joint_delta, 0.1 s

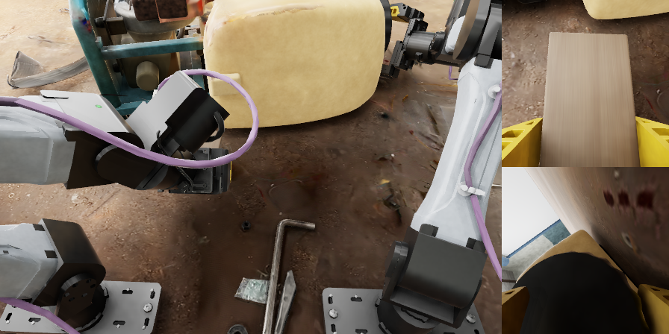R joints -21 140 96 9 -59 90, 583 -278 78, 70 66 -29, -54 21 -82, 93. L joints -49 54 24 -29 -24 -41, 195 83 75, 61 -10 -78, -6 -100 8, 71. Camera -155 -19 498, 65 2 -76, 3 -100 0

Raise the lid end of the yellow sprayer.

R503480507521490508500 L419599548473421365481
